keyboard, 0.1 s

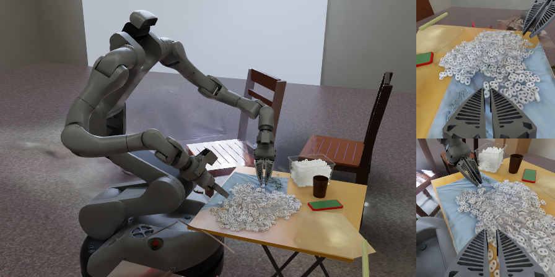R 62 788 1528, 59 71 40, 56 0 -83, 20. L 241 826 1712, -10 67 -73, -99 1 14, 12. Base. Camera 854, 0 34 94, 100 0 0

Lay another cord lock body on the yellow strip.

L> r1 x3
